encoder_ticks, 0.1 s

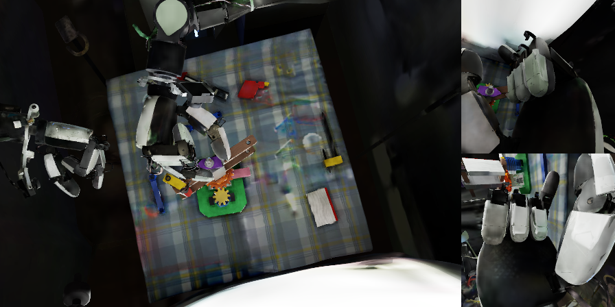R joints -68 -54 85 -47 78 -94, 464 -307 78, 50 4 -87, 6 -100 -1, 27, tips 39 102 72, 40 49 77, 22 77 8, 37 76 -6, 51 75 -20. L joints 0 -102 62 77 63 72, 522 -45 303, 62 51 -60, 65 -76 2, 24, tips 45 -95 68, 42 -43 69, 27 -70 9, 41 -69 -5, 55 -66 -17. Camera 666 -52 1104, -19 5 -98, 23 97 0
1272,1437,3017,1517,2935,984,27,39,102,72,40,49,77,22,77,8,37,76,-6,51,75,-20,2052,886,2754,2929,2767,2869,24,45,-95,68,42,-43,69,27,-70,9,41,-69,-5,55,-66,-17

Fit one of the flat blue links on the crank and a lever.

1272,1437,3017,1517,2935,984,34,39,101,72,40,49,77,22,77,8,37,76,-6,51,75,-20,2036,1019,2660,2892,2675,2873,31,45,-94,68,42,-43,69,27,-70,9,41,-69,-5,55,-66,-17
